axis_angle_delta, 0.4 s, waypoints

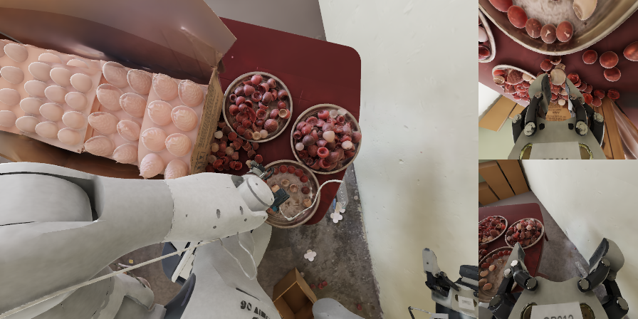R 456 -350 297, 92 25 -29, 25 -97 -2, 126. L 361 125 84, 21 -2 -98, -96 20 -21, 27. Camera 389 200 704, -3 -2 -100, 53 -85 0

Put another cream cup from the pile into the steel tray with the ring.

left position: -1.5 -4.8 0.2; rotation: 0.06 0.24 -0.97 28.2; gripper: 2.2
